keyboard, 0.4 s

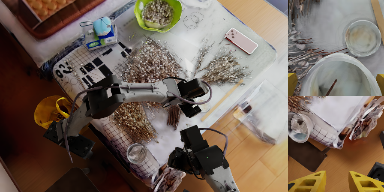R 117 941 114, -32 95 4, 91 32 -26, 25. L 195 1034 391, 42 88 23, 47 1 -88, 92. Camera 1088, 0 93 37, 100 0 0

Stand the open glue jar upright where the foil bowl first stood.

R> d11 r12 s3
